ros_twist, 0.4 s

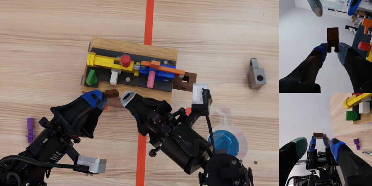R 250 27 269, 60 75 -27, -11 -26 -96, 37. L 260 77 258, 74 -65 18, 2 -25 -97, 17. Camera 128 1 819, 24 1 -97, 6 -100 0

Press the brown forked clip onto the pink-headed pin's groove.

right_twist: {linear: {x: 0.020, y: 0.022, z: -0.009}, angular: {x: -0.01, y: 0.04, z: -0.02}}
right_gripper: {position: 0.031}
left_twist: {linear: {x: 0.000, y: 0.000, z: 0.000}, angular: {x: 0.00, y: 0.00, z: 0.00}}
left_gripper: {position: 0.000}
